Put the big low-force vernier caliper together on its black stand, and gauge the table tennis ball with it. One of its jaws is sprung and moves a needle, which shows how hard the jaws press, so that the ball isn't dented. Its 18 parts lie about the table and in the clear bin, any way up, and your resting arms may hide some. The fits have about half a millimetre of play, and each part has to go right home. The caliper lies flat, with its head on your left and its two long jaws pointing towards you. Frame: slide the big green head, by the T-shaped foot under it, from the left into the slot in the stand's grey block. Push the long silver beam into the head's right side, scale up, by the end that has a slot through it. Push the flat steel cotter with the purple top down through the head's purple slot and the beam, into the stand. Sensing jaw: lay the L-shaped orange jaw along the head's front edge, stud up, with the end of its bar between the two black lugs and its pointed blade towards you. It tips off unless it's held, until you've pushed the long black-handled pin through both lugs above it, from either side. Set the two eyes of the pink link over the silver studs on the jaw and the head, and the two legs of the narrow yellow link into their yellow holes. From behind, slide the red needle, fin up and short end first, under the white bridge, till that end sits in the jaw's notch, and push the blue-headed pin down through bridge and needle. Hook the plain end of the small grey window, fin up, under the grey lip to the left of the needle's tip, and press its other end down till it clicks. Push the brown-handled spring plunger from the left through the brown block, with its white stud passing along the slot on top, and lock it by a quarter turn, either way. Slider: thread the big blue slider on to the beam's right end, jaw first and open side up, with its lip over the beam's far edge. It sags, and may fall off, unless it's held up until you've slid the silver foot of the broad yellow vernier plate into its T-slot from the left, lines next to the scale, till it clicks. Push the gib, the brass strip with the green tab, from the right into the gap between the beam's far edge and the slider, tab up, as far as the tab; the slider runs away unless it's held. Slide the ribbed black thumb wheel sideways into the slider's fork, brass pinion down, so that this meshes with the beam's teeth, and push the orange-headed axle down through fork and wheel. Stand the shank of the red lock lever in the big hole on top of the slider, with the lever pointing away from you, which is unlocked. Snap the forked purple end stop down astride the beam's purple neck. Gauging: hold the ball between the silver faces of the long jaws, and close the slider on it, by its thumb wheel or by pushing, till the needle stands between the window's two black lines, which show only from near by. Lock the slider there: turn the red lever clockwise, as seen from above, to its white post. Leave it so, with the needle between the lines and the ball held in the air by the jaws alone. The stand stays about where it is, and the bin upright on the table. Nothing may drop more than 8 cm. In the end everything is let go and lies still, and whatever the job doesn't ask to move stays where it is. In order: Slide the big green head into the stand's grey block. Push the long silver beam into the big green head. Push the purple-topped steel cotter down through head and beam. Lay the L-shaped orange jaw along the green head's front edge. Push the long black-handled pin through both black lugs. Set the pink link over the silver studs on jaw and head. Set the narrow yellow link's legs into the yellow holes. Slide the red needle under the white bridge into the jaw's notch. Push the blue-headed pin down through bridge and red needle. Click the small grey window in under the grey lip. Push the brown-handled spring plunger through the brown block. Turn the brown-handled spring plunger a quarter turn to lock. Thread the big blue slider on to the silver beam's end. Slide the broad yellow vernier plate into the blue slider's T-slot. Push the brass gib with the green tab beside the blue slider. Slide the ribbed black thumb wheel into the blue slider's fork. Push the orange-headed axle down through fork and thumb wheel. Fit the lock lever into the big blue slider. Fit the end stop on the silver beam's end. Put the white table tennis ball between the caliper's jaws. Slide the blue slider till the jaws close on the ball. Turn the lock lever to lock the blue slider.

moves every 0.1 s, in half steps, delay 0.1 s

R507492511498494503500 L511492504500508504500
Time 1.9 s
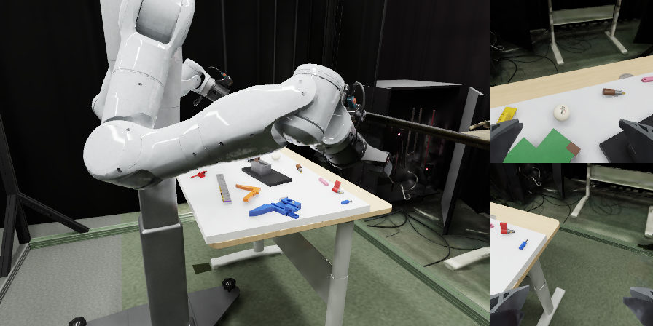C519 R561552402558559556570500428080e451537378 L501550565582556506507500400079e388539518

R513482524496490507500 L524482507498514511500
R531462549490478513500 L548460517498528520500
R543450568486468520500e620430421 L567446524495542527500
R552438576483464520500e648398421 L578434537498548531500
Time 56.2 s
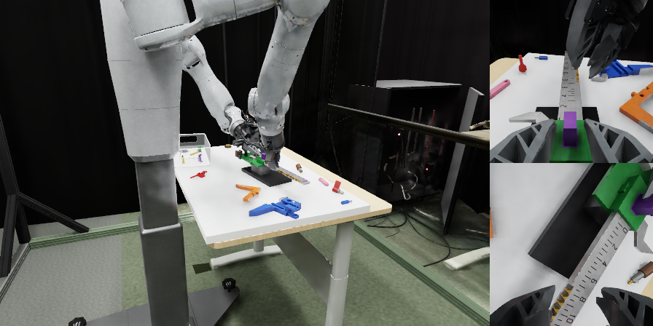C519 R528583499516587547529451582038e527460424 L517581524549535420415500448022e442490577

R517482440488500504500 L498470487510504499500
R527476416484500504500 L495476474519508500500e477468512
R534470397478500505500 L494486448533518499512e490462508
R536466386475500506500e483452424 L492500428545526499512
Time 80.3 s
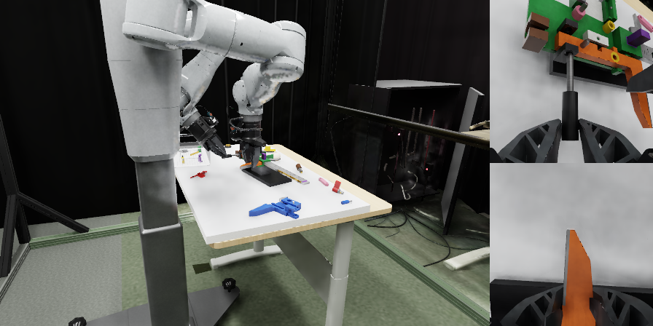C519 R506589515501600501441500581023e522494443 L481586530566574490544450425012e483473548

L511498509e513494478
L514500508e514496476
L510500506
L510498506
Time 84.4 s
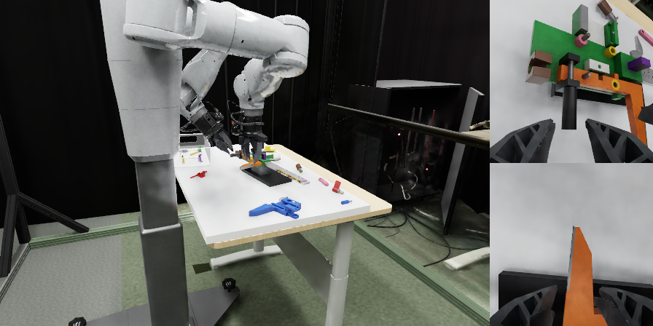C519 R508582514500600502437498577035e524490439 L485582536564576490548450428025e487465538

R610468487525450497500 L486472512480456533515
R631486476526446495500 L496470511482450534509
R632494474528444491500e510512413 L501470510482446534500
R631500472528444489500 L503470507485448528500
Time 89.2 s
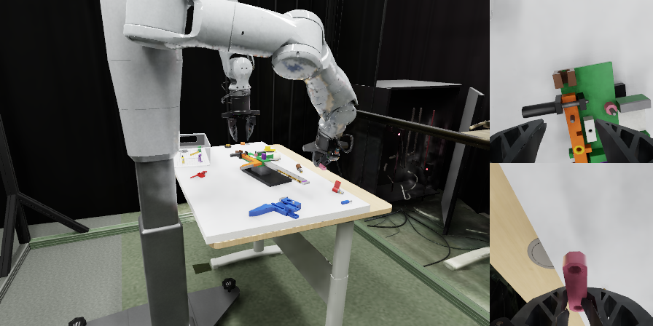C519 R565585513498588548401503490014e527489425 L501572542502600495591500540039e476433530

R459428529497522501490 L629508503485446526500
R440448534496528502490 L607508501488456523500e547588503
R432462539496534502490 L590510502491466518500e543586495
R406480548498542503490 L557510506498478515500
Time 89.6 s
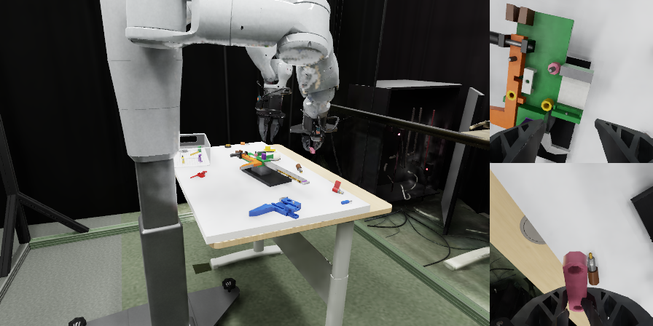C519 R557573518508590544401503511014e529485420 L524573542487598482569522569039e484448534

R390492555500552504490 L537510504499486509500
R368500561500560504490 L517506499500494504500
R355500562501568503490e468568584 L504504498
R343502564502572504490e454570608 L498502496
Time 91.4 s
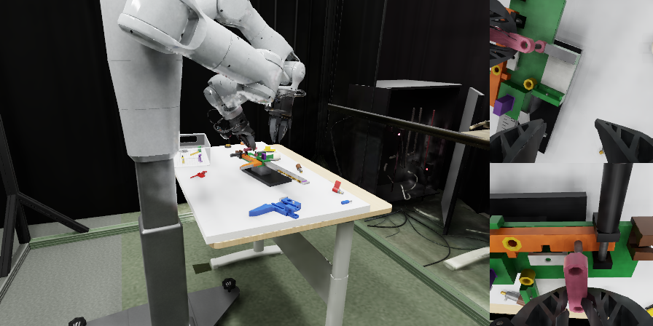C519 R509580542543587526449500586014e509508454 L530574543483597480561526575040e487457534

R501506503499502497490
R500508500
R497508501e502488508
R498510499e503484507
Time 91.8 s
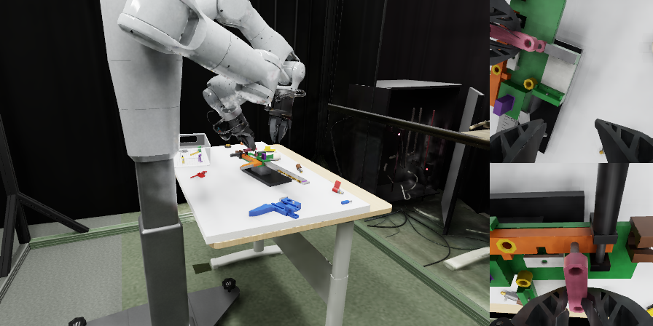C519 R508582542544586525450500587014e509508455 L530574543483597480561526575040e487457534

R504504500
R503508499
R503510499
R501512498
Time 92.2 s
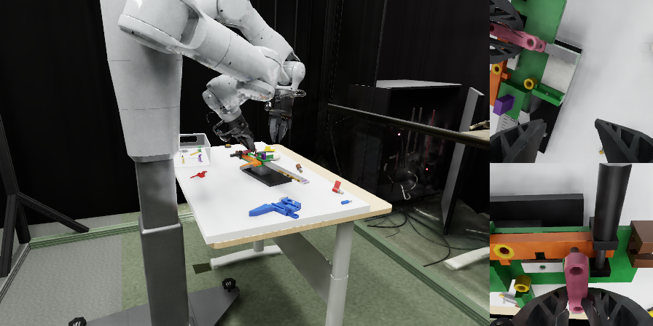C519 R509582542545586526450500586014e509506456 L530574543483597480561526575040e487457534

R498512499
R497510501e501492505
R497508501e501490505
R500504500
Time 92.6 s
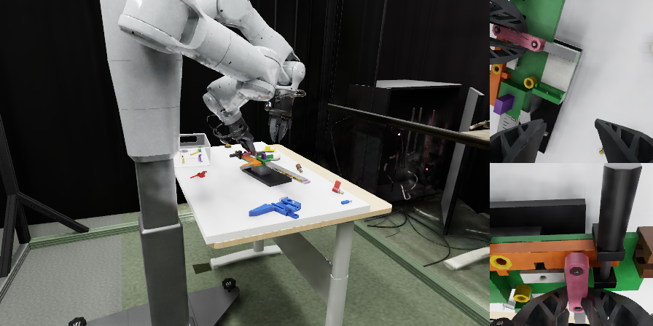C519 R509585542544586525450500587014e508506456 L530574543483597480561526575040e487457534

hold
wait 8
R500502500500500500514
hold
R500500500500500500511
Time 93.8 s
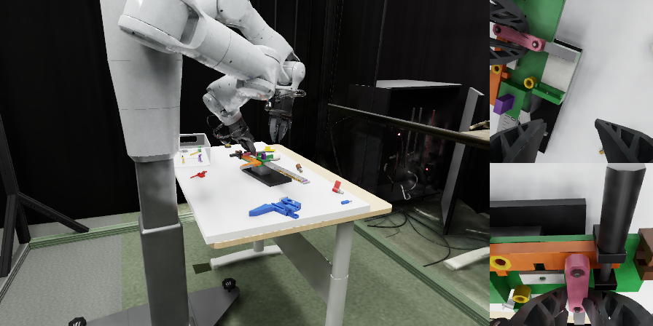C519 R509585542545586525450501586020e508506457 L530574543483597480561526575040e487457534

hold
hold
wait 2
R498484499 L500484500
R498468499 L500468500
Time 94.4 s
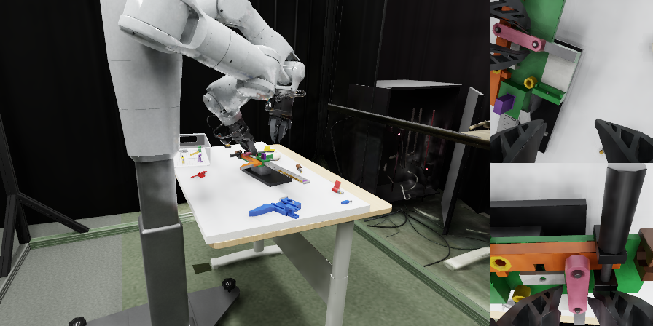C519 R509585542545586525449501586026e509505456 L530573543483596480561526575040e487456533

R498452487493500515514 L490446505503492499476
R495446474484500530514 L478436510504484500476
R501450471481502535508e531454484 L451440520510464503487
R498460468481502535500e527454490 L430452528515444507500
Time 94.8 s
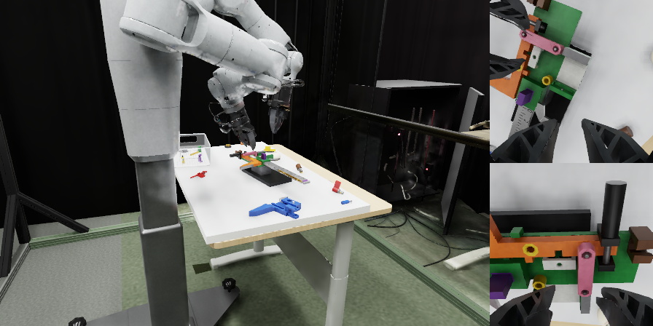C519 R506577538530594517449501586039e513501454 L527563543485597480553525581017e483447533

R509468477487502522500 L422468537515432509500
R510480487492502514500 L428480546516428508500
R504492493496500507500 L434490551516426508500
R505496499e508464507 L440496550516426508500e486476485
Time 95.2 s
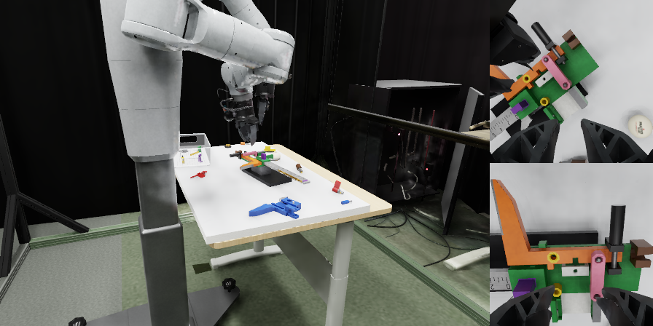C519 R506572533514599508449500586039e516495453 L512558552489598485498515599017e476435532

R503498499e507456509 L439498547515430507500e493480480
R512494500 L435498545513434505500
R507498500 L423498538511436504500
L411498531511438504500
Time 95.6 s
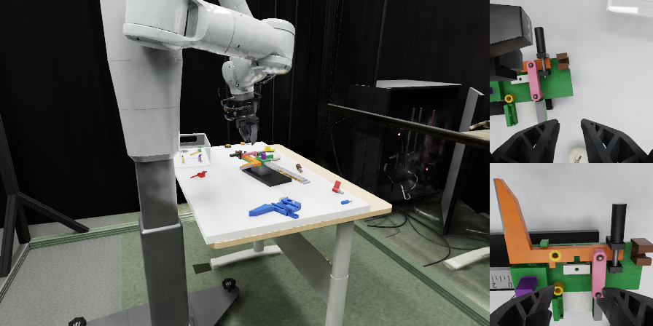C519 R506572533514599508449500586039e517490454 L502558559493599488454507589017e474431530

Re501476505 L392498521511440504500
Re502470508 L380496514511442504500
R509496501 L367496508510440503500
R504498500 L362498508509438501500
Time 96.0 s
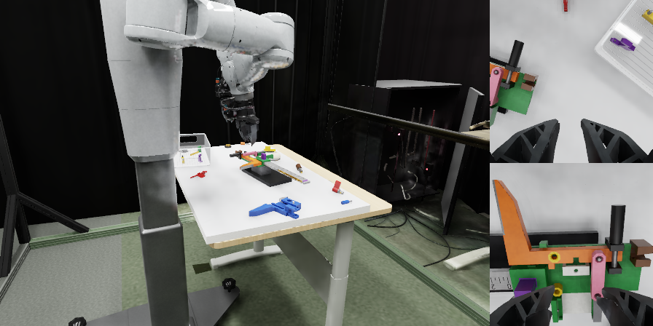C519 R506572533514599508449500586039e517487455 L478558563496600494417500556017e470426526

L366500506507440500500
L375500502506444501500
Re500480504 L394512502504450500500e471494544
Re499478506 L410526502504456498500e476506560
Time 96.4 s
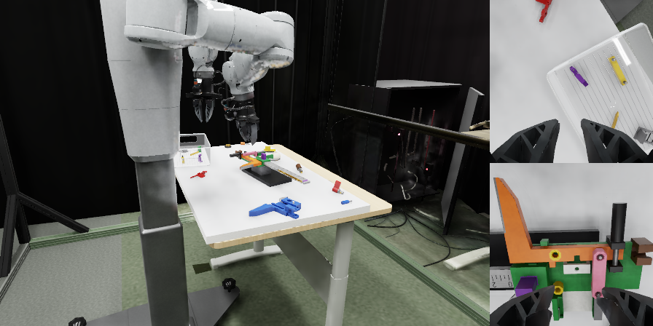C519 R505572533514599508449500586039e517487455 L456559564497600497403498523017e467424529

R507498500 L422550502503458499500
L426568502502460501500
L436586501500466500500
L448596506500470500500
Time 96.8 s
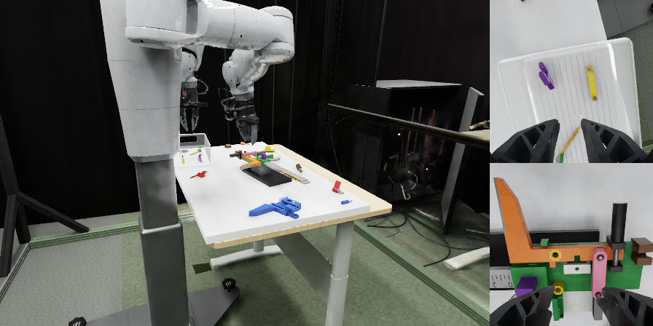C519 R506572533514599508449500586039e517484455 L440572566500600500400500491017e464433547

L458588503500476500500
L467576501500480500500
Re500486504 L479554499500488500500
Re500484504 L491536499
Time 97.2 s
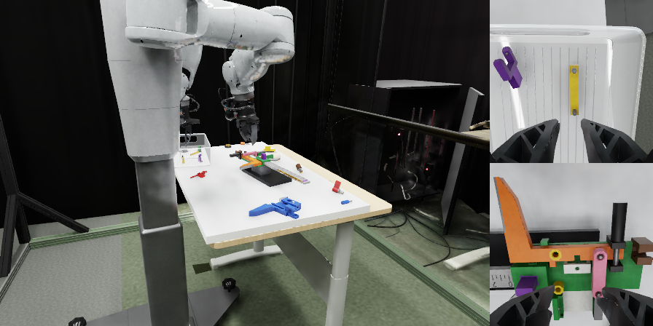C519 R506572533514599508449500586039e517484455 L434586567501600501403501477017e463446560

R503498499 L497516501
L497506501e490502508
hold
hold
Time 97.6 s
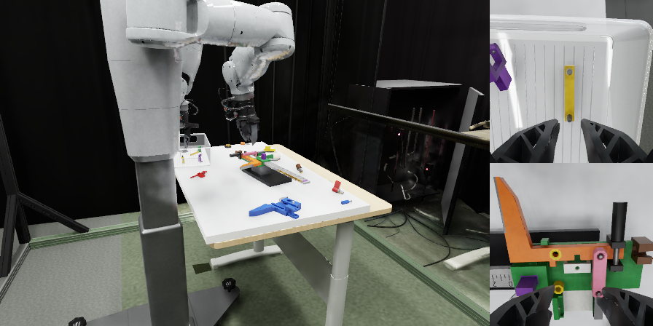C519 R506572533514599508450500586039e516482456 L433589567500600501403501477017e462450563

hold
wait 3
L500514500
L500528500499498502500
L498542499
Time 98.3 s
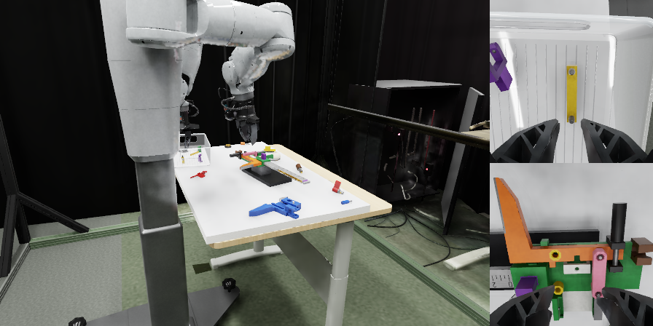C519 R506572533514599508449500586039e516482456 L434591567501600501403501476017e461451565

L500548500
L498536496
L498524496
L497512498
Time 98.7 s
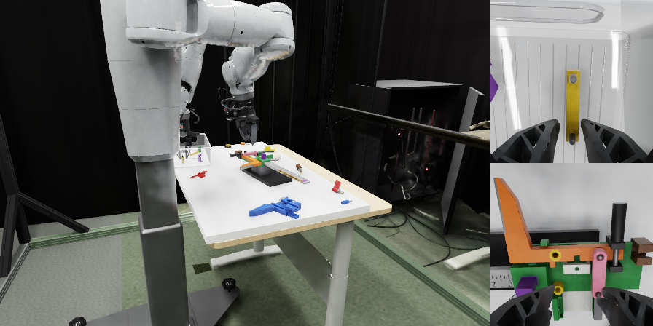C519 R506572533514599508449500586039e516482456 L434599567500600501403500476017e460458568

L496504500
L497502501499500502483
L497502501499500502483
L498500499500500500492
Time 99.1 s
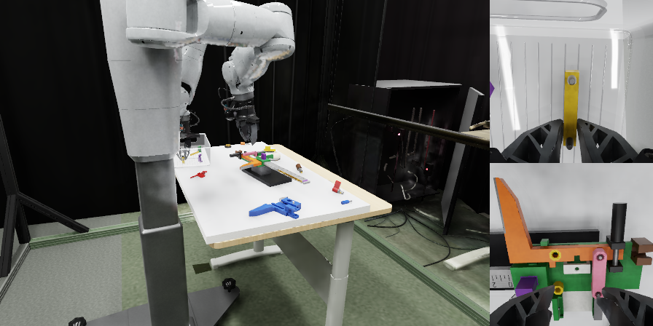C519 R506572533514599508449500586039e517482456 L434600568500600500403500476009e460459568

L498500499500500500492
L498500499500500500492
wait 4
R501500491505506508500 L498484499
R500502481509512512500 L498470499
R501508459520526526485 L498436499
R497512442526536539485 L498410499
